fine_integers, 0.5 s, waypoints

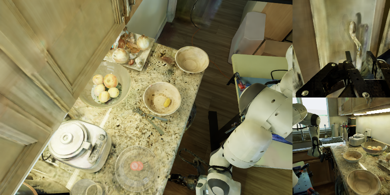R 509 389 -118, 87 -14 -47, -45 18 -88, 31. Camera 622 471 961, 3 -45 -89, -100 -8 0
50890,38872,-11837,-13481,17639,-9623,3111

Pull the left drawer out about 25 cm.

51209,38790,-12319,-13844,17720,-9615,37
